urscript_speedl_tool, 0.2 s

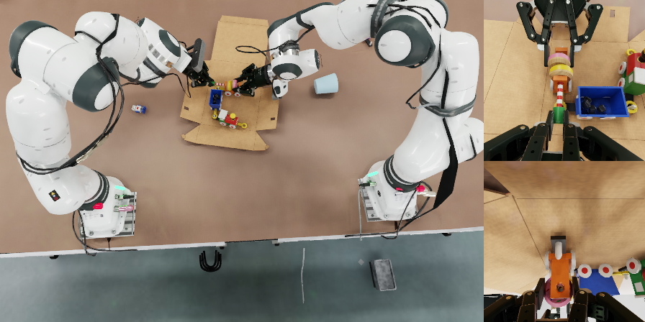R -39 1088 674, -80 59 9, -11 0 -99, 41. L -144 1077 682, 56 82 -6, -11 0 -99, 16. Camera 1139, -1 95 31, 100 1 0

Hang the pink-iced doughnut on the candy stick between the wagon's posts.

speedl(in_tool([0.001, -0.002, -0.002, 0.00, 0.00, 0.00]), a=5) # right
rq_move(138) # right
speedl(in_tool([0.000, 0.000, 0.000, 0.00, 0.00, 0.00]), a=5) # left
rq_move(254) # left
